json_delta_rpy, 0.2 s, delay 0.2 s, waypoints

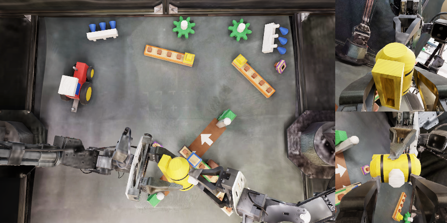R -81 -71 230, 24 84 -49, 55 30 78, 45. L -72 -34 210, -15 -98 16, -84 21 50, 53. Camera -6 -8 861, 12 1 -99, 0 -100 -1

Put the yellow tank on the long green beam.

{"right": {"position": {"x": 0.8, "y": 0.3, "z": 0.9}, "rotation": {"roll": 0.1, "pitch": -0.1, "yaw": -0.1}, "grip": 0.00}, "left": {"position": {"x": -2.6, "y": 0.1, "z": 3.1}, "rotation": {"roll": -0.4, "pitch": -0.3, "yaw": -0.2}, "grip": 0.19}}
